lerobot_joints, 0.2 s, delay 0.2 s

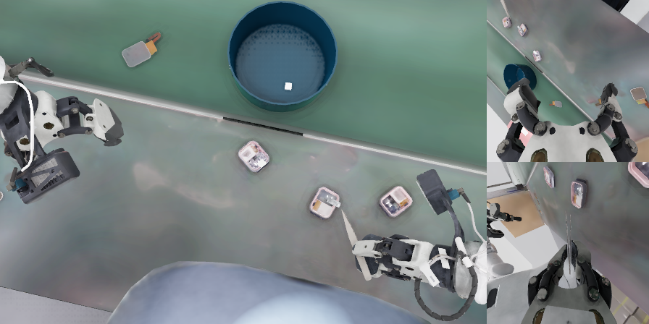R joints -20 -11 -11 -114 50 1 38, 267 -148 84, 4 83 -56, -19 -54 -82, 7. L joints -53 -24 68 -108 105 -35 53, 302 257 180, -19 -54 -82, -61 72 -33, 120. Camera 181 8 983, 19 4 -98, 21 -98 0
{"right_j1.pos": -20.2, "right_j2.pos": -10.6, "right_j3.pos": -10.8, "right_j4.pos": -114.0, "right_j5.pos": 49.6, "right_j6.pos": 0.8, "right_j7.pos": 37.8, "right_grip.pos": 6, "left_j1.pos": -52.9, "left_j2.pos": -24.3, "left_j3.pos": 68.2, "left_j4.pos": -107.6, "left_j5.pos": 105.1, "left_j6.pos": -34.6, "left_j7.pos": 52.6, "left_grip.pos": 99}

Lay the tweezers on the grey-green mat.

{"right_j1.pos": -20.5, "right_j2.pos": -10.4, "right_j3.pos": -11.5, "right_j4.pos": -113.3, "right_j5.pos": 48.3, "right_j6.pos": 0.6, "right_j7.pos": 39.6, "right_grip.pos": 4, "left_j1.pos": -52.9, "left_j2.pos": -24.3, "left_j3.pos": 68.2, "left_j4.pos": -107.6, "left_j5.pos": 105.1, "left_j6.pos": -34.6, "left_j7.pos": 52.6, "left_grip.pos": 100}
